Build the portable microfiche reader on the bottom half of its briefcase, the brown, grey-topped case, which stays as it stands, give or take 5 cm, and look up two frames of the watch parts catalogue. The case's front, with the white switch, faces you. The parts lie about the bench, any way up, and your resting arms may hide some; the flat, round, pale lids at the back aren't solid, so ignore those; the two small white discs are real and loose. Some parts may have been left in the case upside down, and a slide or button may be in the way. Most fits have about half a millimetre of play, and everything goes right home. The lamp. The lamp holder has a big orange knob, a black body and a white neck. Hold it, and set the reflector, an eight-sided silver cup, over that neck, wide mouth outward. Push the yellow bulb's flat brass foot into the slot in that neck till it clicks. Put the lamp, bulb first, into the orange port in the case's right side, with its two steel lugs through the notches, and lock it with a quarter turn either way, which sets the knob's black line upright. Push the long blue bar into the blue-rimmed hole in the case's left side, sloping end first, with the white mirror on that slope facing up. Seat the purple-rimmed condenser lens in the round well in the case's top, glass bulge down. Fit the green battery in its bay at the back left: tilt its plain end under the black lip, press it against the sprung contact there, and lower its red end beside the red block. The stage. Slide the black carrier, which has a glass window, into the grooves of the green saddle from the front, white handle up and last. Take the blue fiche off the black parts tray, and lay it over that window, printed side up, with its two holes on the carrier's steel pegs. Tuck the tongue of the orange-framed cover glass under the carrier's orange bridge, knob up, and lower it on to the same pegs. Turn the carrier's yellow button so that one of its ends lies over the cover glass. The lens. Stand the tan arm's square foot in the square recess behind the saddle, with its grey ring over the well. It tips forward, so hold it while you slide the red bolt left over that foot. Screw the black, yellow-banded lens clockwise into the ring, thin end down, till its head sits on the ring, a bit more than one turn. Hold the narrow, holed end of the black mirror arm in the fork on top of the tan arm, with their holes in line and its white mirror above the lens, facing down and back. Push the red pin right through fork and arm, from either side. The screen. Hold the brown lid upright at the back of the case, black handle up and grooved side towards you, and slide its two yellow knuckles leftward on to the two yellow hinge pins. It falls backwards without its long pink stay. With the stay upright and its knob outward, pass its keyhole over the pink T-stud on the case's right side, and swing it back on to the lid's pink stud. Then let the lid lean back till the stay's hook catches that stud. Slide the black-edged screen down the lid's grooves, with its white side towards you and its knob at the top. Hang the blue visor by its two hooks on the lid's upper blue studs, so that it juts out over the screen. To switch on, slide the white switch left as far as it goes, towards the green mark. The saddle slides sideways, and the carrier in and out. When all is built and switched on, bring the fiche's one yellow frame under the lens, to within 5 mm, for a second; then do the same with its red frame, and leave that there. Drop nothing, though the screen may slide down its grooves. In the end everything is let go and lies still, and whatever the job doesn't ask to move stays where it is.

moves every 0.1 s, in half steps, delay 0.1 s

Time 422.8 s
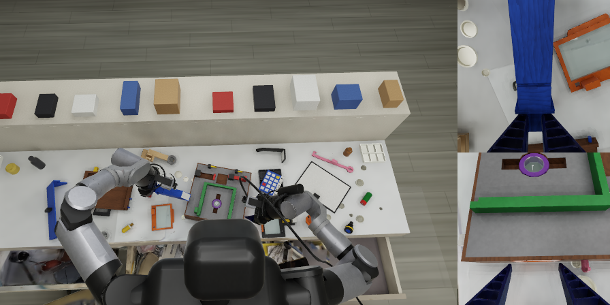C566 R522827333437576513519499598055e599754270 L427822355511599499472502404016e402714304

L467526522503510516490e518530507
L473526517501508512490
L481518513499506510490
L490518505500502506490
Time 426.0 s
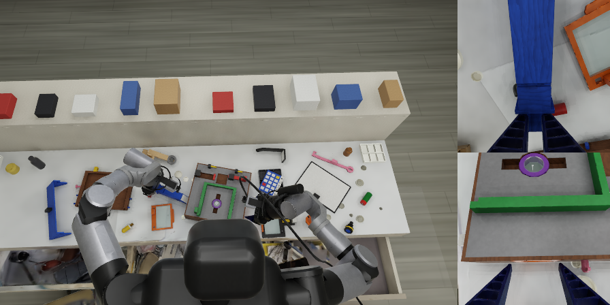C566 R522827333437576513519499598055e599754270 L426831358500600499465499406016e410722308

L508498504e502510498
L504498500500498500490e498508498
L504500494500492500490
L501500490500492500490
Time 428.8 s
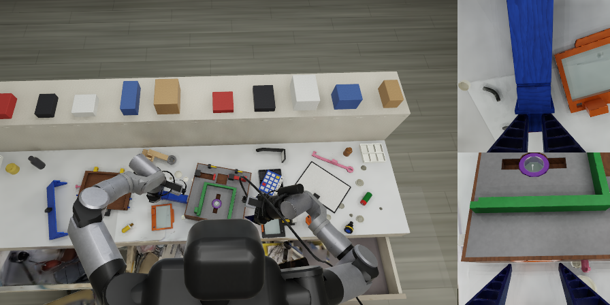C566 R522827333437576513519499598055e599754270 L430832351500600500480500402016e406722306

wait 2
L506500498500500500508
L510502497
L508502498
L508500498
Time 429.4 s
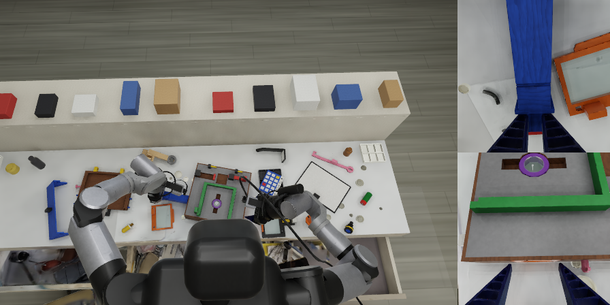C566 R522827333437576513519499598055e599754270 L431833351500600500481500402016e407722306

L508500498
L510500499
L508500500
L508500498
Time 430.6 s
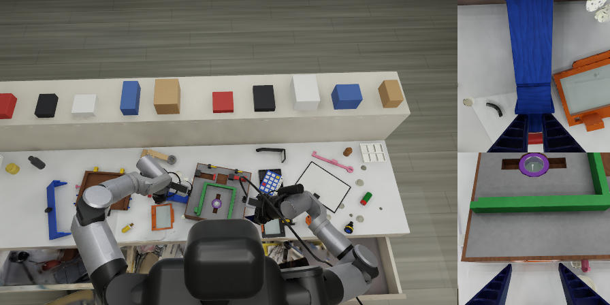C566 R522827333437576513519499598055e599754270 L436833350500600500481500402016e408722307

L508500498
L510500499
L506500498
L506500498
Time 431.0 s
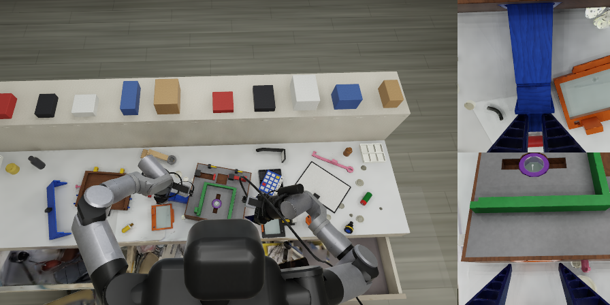C566 R522827333437576513519499598055e599754270 L438833350500600500481500402016e409722307

L510500499
L512500497
L510498499
L512498497
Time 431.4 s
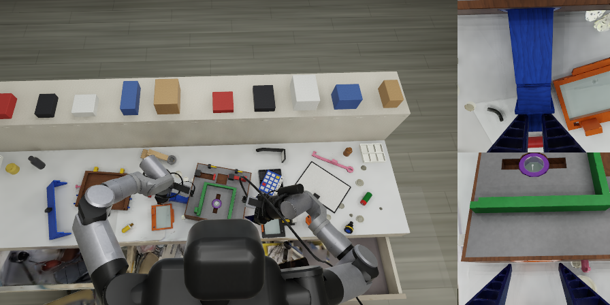C566 R522827333437576513519499598055e599754270 L438833350499600500481500402016e410722307

L516500497
L520500495
L516500497
L508500498
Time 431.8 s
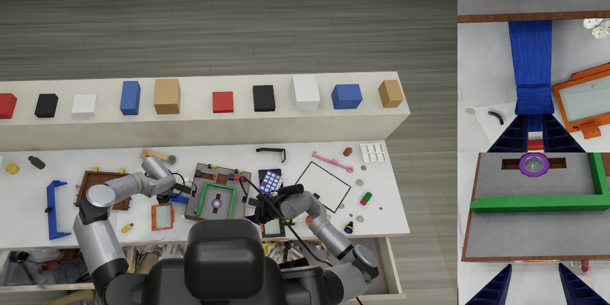C566 R522827333437576513519499598055e599754270 L440833349499600500481500402016e410722308

L506500498
L506500500
L506500500
L506500498
L504500500
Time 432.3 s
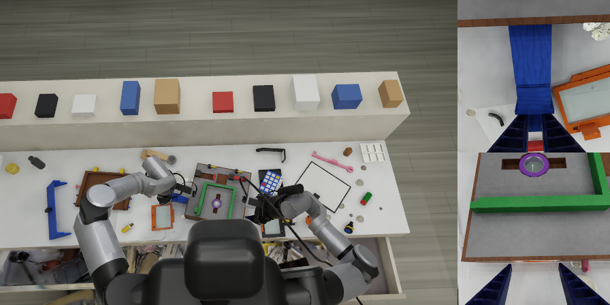C566 R522827333437576513519499598055e599754270 L440833349499600500480500402016e410722308

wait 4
L506498500498498498500
L510498499
L510500499
L504500500
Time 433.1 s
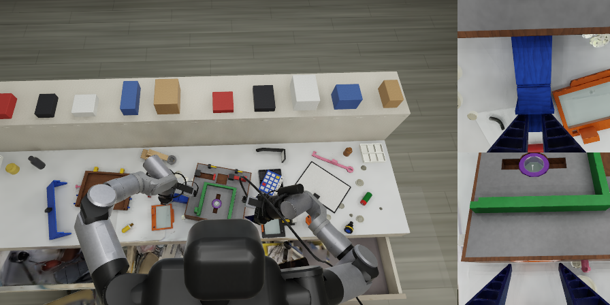C566 R522827333437576513519499598055e599754270 L442833349501600499481499402016e411722308

L506500500
L506500498
L508498498
L506498498
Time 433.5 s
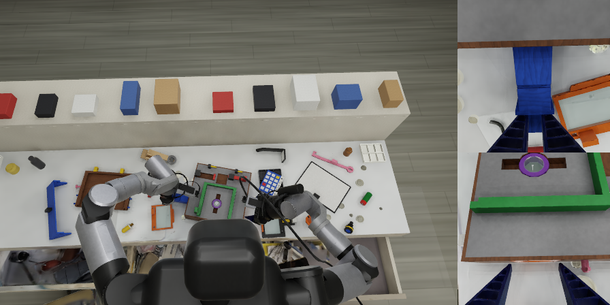C566 R522827333437576513519499598055e599754270 L444833349501600499481499402016e412723309

L506500498
L506500498
L506500498
L506500498
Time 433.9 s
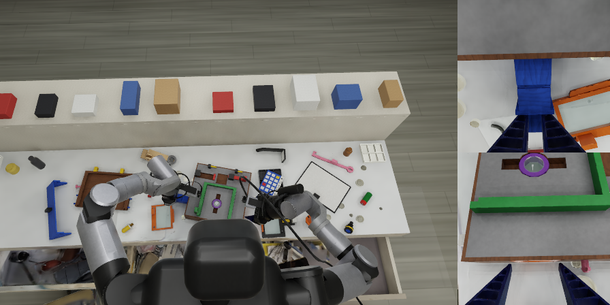C566 R522827333437576513519499598055e599754270 L446832348501600499481499402016e413723309

L506500498
L506500498
L506500498
L504500500
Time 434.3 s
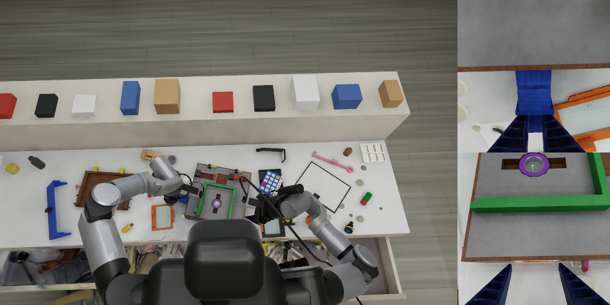C566 R522827333437576513519499598055e599754270 L448832348501600499481499402016e414723309

L504500498
L506500498
L506500498
L506500498
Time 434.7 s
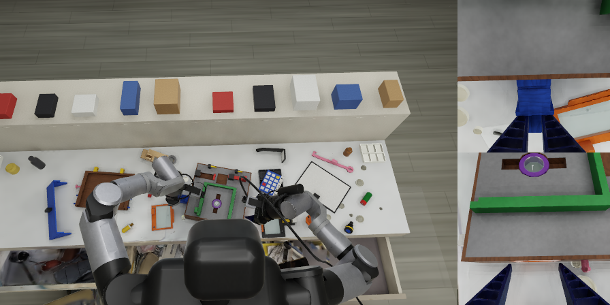C566 R522827333437576513519499598055e599754270 L450832348501600499481499402016e415723310

L504502498
L506502498
L508502498
L508502498
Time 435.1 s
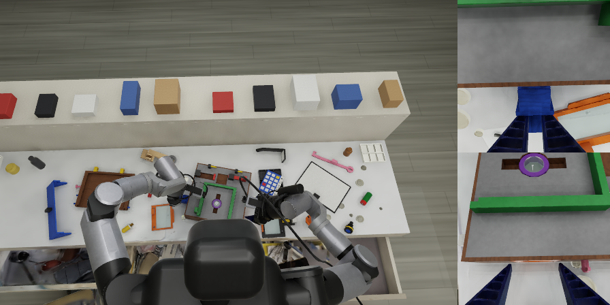C566 R522827333437576513519499598055e599754270 L451832347500600499481499402016e416723310

L506500498
L506500498
L508500498
L506500498
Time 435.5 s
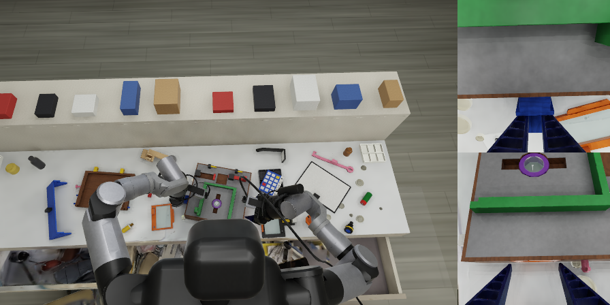C566 R522827333437576513519499598055e599754270 L453832347501600499481499402016e417723311

L506500498
L506500498
L506500498
L504500500
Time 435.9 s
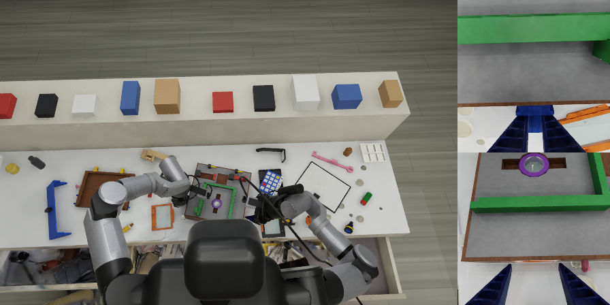C566 R522827333437576513519499598055e599754270 L455832346501600499481499402016e418723311

L504502500
L506502498
L506500498
L508500498
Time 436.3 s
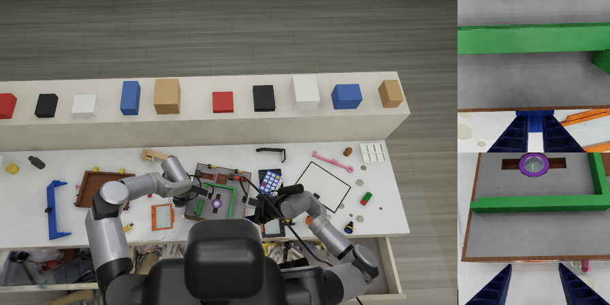C566 R522827333437576513519499598055e599754270 L457832346500600499481499402016e419723311

L508502498
L508502498
L508500498
L508500498
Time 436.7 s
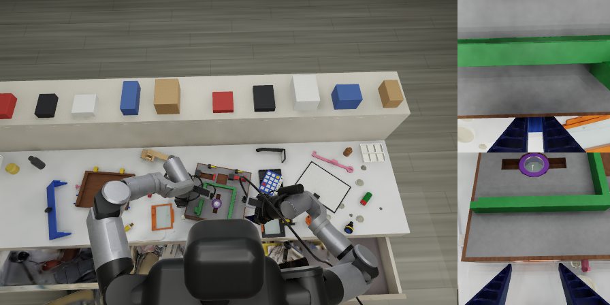C566 R522827333437576513519499598055e599754270 L459832346500600499481499402016e420723312

L508502498
L506502498
L506500498
L506500498
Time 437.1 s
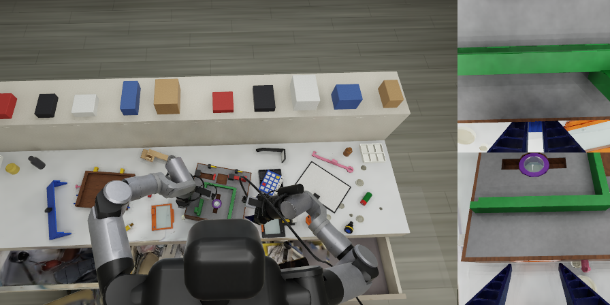C566 R522827333437576513519499598055e599754270 L459832346500600499481499402016e421724312

L506502498
L506502500
L506500498
L506500498
L506502498
L506502498
L506500500500500498514
L506500500500500498509
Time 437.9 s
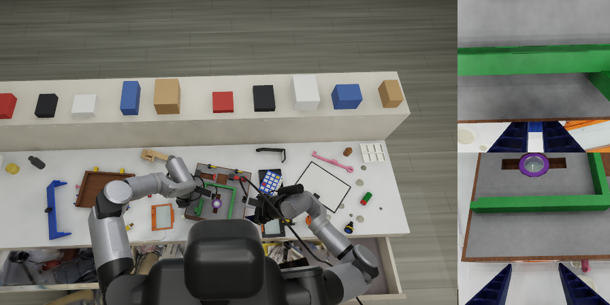C566 R522827333437576513519499598055e599754270 L460832346499600499481499402018e421724312

L504500498
L504500498
L504500498
L504502498
L504502498
L504500498
L504500498
L504502498
L504502498
L504500498
L504500498
L504502498
R516478497498500502500 L504500498
R532454494 L504500498
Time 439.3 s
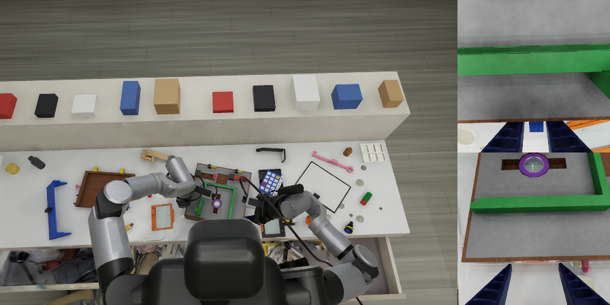C566 R523827333436576512519500598055e600753270 L460832346500600499481499402025e421724312

R530424500497504510500 L504502498
R516404499495506520500 L504500498
R514396505493508524500 L504500498
R512392507491508526500 L504502498
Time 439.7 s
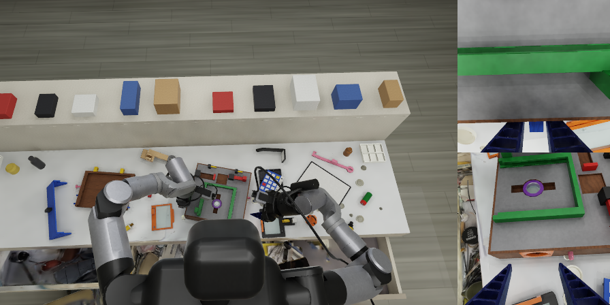C566 R527810333429570512522506597055e606747268 L460832346500600499481499402025e421724312

R510408509490508530500 L504502498
R511426511490510534500 L504500498
R516442509488512533500 L504500498
R513448511488512533500e481536481 L504502498
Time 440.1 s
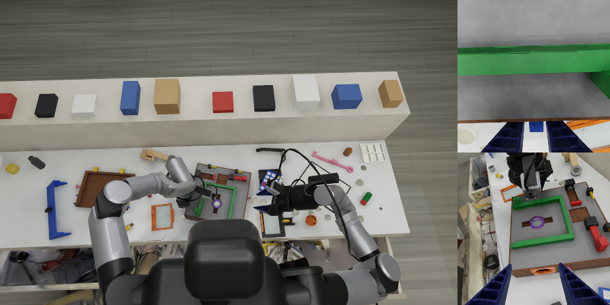C566 R529791334416552512525519595055e608744265 L460832346500600499481499402025e421724312

R512456509488510533500e471548482 L504502498
R511460511488512533500 L504500498
R513468511488512533500 L504500498
R514474509486510535500 L504502498
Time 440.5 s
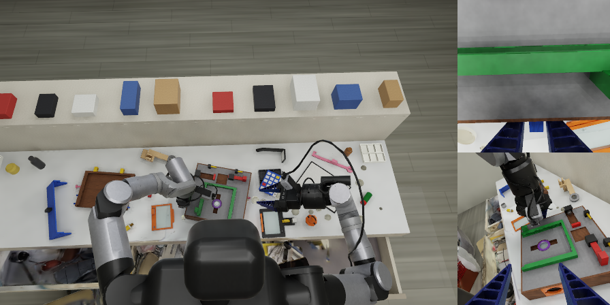C566 R531782336406531515525533591055e603751262 L460832346500600499481499402025e421724312

R514482509486510535500e454550495 L504500498
R511486511488512533500e446554495 L504500498
R511488513488512535500 L504502498
R513492511488512535500 L504500498
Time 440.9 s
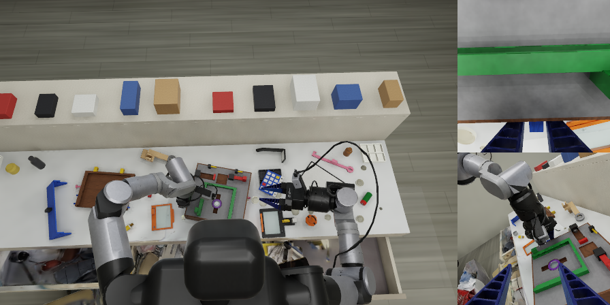C566 R533778337402508520521548585055e596759261 L460832346500600499481499402025e421724312

R508500506493508520500 L504500498
R504502502e484512501 L504502498
Re488508503 L504502498
L504500498
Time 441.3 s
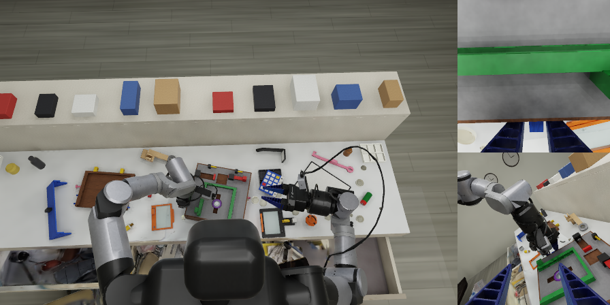C566 R534778338403497524519554582055e592763261 L460832346500600499481499402025e421723312

L504500498
L504500498
L504500498
L504502498
L502480500
L500460500
L498442504
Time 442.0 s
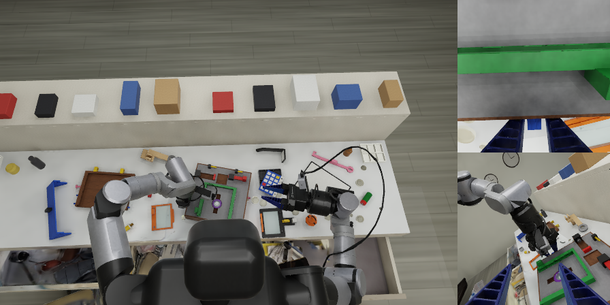C566 R534777338403497524519554582055e591763261 L460830345500600498481498402025e420722312

L494436506
L490422505
L492412506
L496406508502500500535
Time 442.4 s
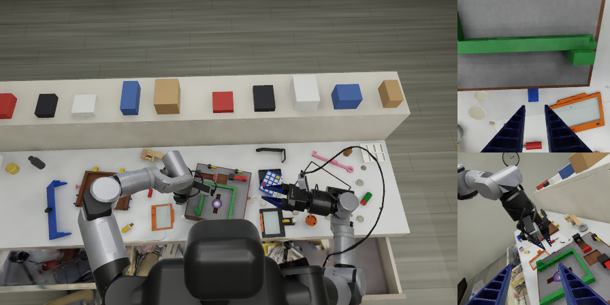C566 R534777338403497524519554582055e591763261 L460816345501600498481498402025e416713312

L496404506502500500535
L496442506502498500522
L496482506502498500505
L492500502
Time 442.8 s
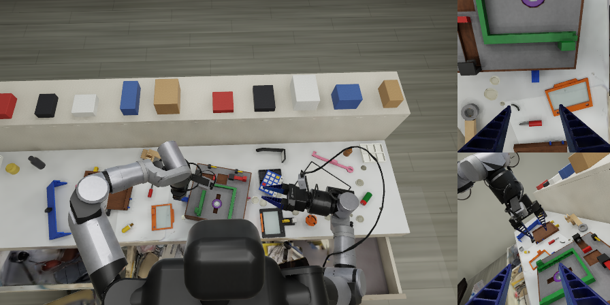C566 R534777338403497524519554582055e591763261 L460801346502600499481499402059e413705310

L492500502
L492500502
L492500502
L494502502
L496502500
hold
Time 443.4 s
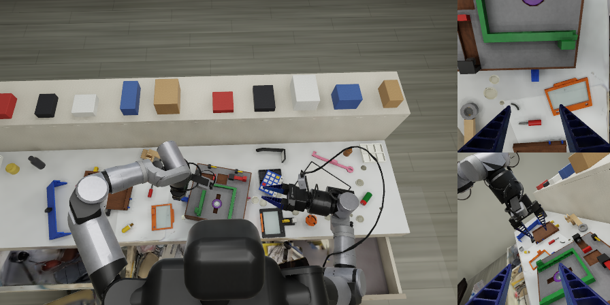C566 R534777338403497524519554582055e591763261 L459801346501600499482499402059e414705311

L512506501e512504505
L550518499e541516518
L595532491500502502500e577530528
L623540481e601538528
L632540471e605538520
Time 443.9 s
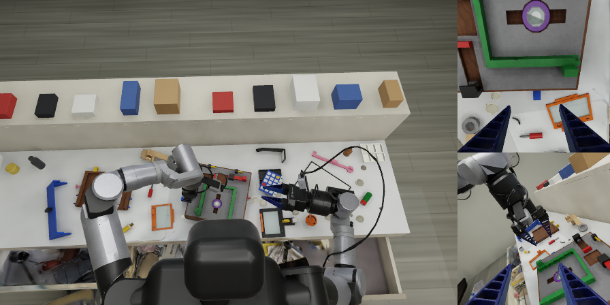C566 R534777338403497524519554582055e591763261 L472806344500600499482499402059e423709314

L614532470502502500500e592534509
L575518478e560522503
L531506492e524508501
L506500500
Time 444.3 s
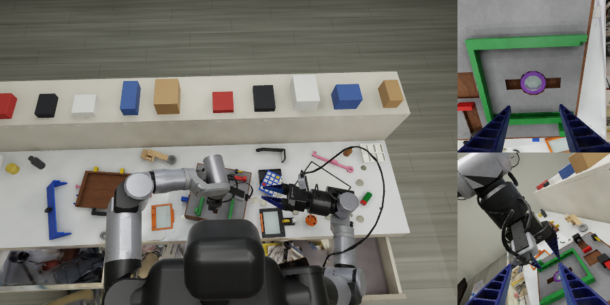C566 R534777338403497524519554582055e591763261 L492812339500600499480499402059e439715316

hold
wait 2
L504508502
L504516502
L504520498
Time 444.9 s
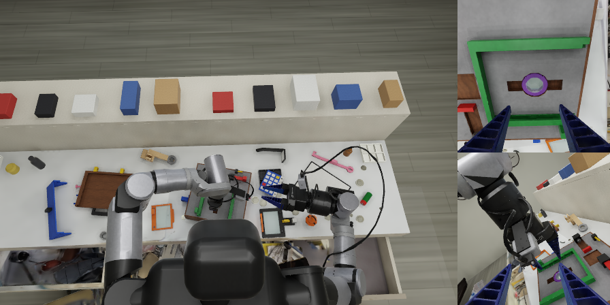C566 R534777338403497524519554582055e591763261 L492812339500600500481499402059e440715316

L502522498
L502516500
L502516500500500500500
L504518500
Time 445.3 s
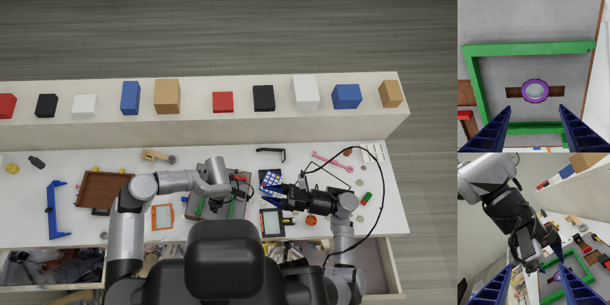C566 R534777338403497524519554582055e591763261 L493816339500600500481500402059e441718316

L502522498
L500518500
L500518498
L502518498
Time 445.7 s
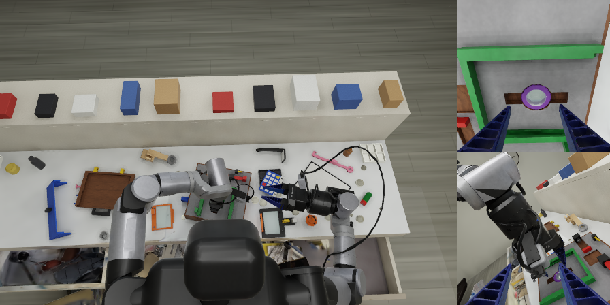C566 R534777338403497524519554582055e591763261 L493819340500600500482500402059e442720316

L500518498
L500512500
L500510500
L502512498
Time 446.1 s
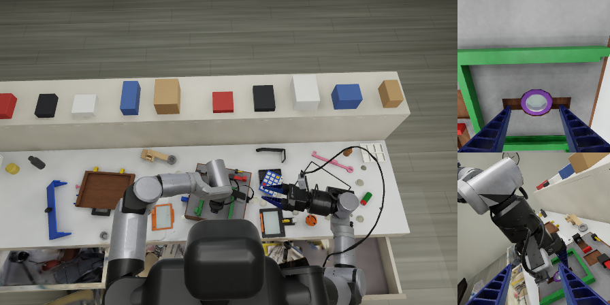C566 R534777338403497524519554582055e591763261 L493822340500600500482500402059e443721315

L500512498
L500512498
L500510500
L500506498500500500460
